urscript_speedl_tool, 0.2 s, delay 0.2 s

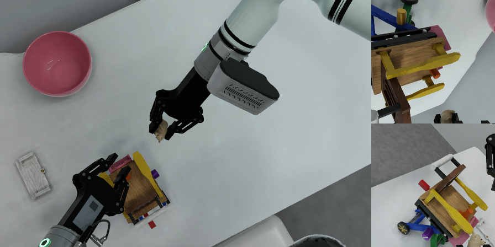R -40 739 170, -55 68 -49, -84 -48 26, 24. L -110 700 97, 37 50 78, -64 -47 61, 23. Camera 949, 0 97 23, 100 0 0

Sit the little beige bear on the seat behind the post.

speedl(in_tool([0.000, 0.000, 0.000, 0.00, 0.00, 0.00]), a=5) # right
rq_move(255) # right
speedl(in_tool([-0.025, -0.007, 0.033, 0.13, -0.01, 0.70]), a=5) # left
rq_move(160) # left
